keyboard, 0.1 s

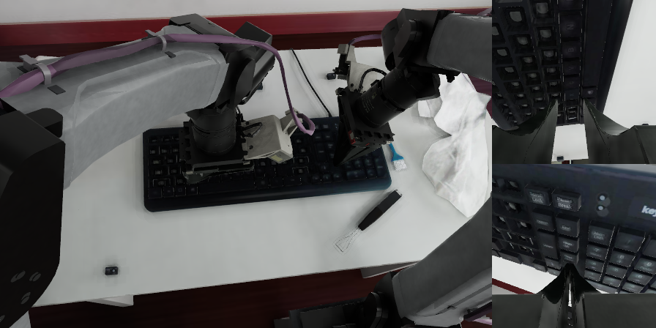R 205 526 260, -34 94 -3, 93 34 12, 0. L -37 515 220, 6 100 -7, 12 -7 -99, 26. Camera 558, 8 91 41, 100 -8 0

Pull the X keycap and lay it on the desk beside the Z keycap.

L> f2
